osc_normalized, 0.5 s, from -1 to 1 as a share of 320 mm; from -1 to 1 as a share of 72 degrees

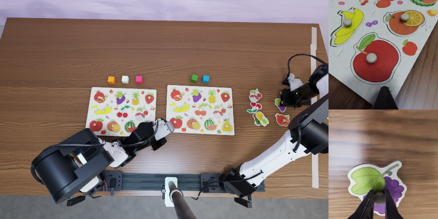R 328 -529 16, 0 0 -100, -5 -100 0, 11. L 204 -21 18, 42 -70 -58, -86 -51 0, 0. Camera 60 0 795, 29 -1 -96, 1 -100 1

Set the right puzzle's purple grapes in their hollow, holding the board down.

[0.004, 0.031, 0.151, 0.001, -0.002, -0.007, 0.90, 0.000, 0.001, 0.000, 0.001, 0.002, 0.000, 1.00]
